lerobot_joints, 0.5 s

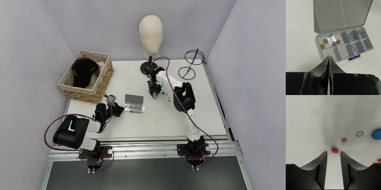R joints 29 134 115 -65 5 22, 395 -85 29, 14 -1 -99, 12 -99 3, 25. L joints -16 83 9 54 23 -15, 284 145 39, 73 -61 -32, -50 -78 37, 0. Camera -170 16 945, 53 -1 -85, -3 -100 0
{"right_j1.pos": 28.7, "right_j2.pos": 133.6, "right_j3.pos": 114.6, "right_j4.pos": -64.5, "right_j5.pos": 4.6, "right_j6.pos": 21.9, "right_grip.pos": 25, "left_j1.pos": -15.9, "left_j2.pos": 82.8, "left_j3.pos": 9.3, "left_j4.pos": 53.6, "left_j5.pos": 23.2, "left_j6.pos": -15.4, "left_grip.pos": 0}

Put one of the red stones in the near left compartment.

{"right_j1.pos": 28.3, "right_j2.pos": 132.7, "right_j3.pos": 114.0, "right_j4.pos": -65.3, "right_j5.pos": 2.7, "right_j6.pos": 20.0, "right_grip.pos": 25, "left_j1.pos": -15.7, "left_j2.pos": 83.4, "left_j3.pos": 9.0, "left_j4.pos": 50.8, "left_j5.pos": 22.9, "left_j6.pos": -15.4, "left_grip.pos": 0}
